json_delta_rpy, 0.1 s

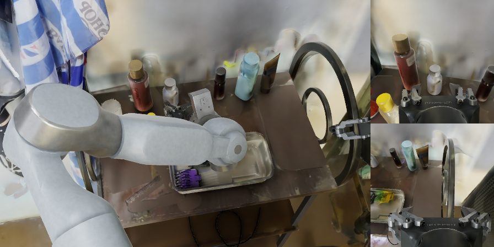R 429 -226 227, 57 8 -82, 13 -99 -1, 102. L 633 133 101, 81 22 -54, 26 -97 1, 63. Camera -10 184 957, 55 -6 -84, -11 -99 0

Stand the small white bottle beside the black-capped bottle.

{"left": {"position": {"x": -0.6, "y": -0.8, "z": -2.4}, "grip": 0.63}}
